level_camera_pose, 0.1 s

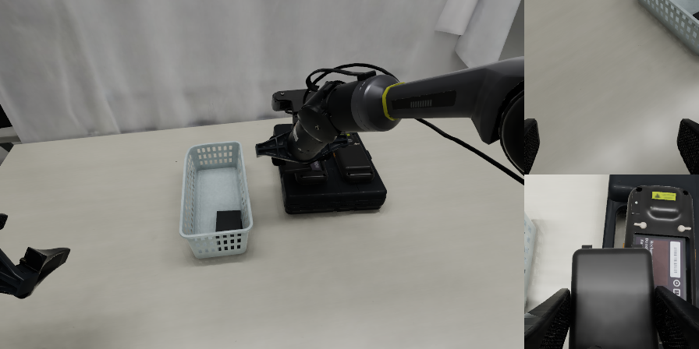R 63 392 469, -10 82 56, 98 1 17, 56. L -314 344 239, 14 69 71, 90 20 -38, 99. Camera 516, 0 69 73, 100 0 0
R516598367490582556598501517056 L422586310514569571590520462099

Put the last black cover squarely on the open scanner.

R519598370492581558599500513051 L422586310514569571590520462100
